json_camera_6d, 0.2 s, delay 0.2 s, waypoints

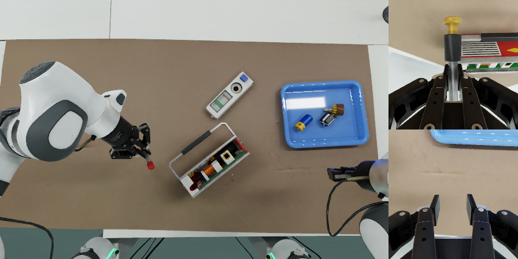R 433 127 634, 0 11 99, 100 -9 1, 38. L -148 71 636, 39 51 77, 78 -63 2, 14. Camera 867, 0 -11 -99
{"right": {"position": [0.433, 0.127, 0.634], "rotation": [-0.091, -0.990, 0.111, 0.996, -0.090, 0.009], "gripper": 0.038}, "left": {"position": [-0.148, 0.071, 0.636], "rotation": [-0.491, -0.588, 0.643, 0.780, -0.626, 0.022], "gripper": 0.014}}

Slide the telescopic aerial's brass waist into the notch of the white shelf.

{"right": {"position": [0.433, 0.127, 0.634], "rotation": [-0.092, -0.990, 0.109, 0.996, -0.091, 0.008], "gripper": 0.039}, "left": {"position": [-0.068, 0.120, 0.630], "rotation": [-0.354, -0.372, 0.858, 0.773, -0.632, 0.045], "gripper": 0.000}}
